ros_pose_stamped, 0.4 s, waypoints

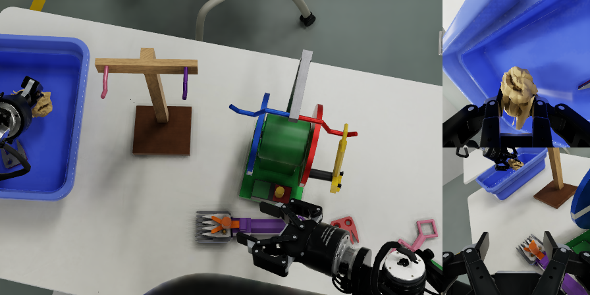R 282 33 164, 18 91 -38, 86 -33 -39, 75. L 430 515 78, 57 16 -80, -81 29 -52, 34. Camera 78 32 1034, 35 9 -93, 25 -97 0
right_pose: {position: {x: 0.2819, y: 0.0325, z: 0.1635}, orientation: {x: -0.739, y: -0.377, z: -0.345, w: 0.439}}
right_gripper: {position: 0.0755}
left_pose: {position: {x: 0.4300, y: 0.5148, z: 0.0780}, orientation: {x: -0.585, y: 0.748, z: -0.121, w: 0.288}}
left_gripper: {position: 0.0340}

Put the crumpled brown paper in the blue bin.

right_pose: {position: {x: 0.2826, y: 0.0323, z: 0.1639}, orientation: {x: -0.741, y: -0.375, z: -0.342, w: 0.439}}
right_gripper: {position: 0.0763}
left_pose: {position: {x: 0.4281, y: 0.5106, z: 0.0464}, orientation: {x: -0.587, y: 0.749, z: -0.120, w: 0.284}}
left_gripper: {position: 0.0000}
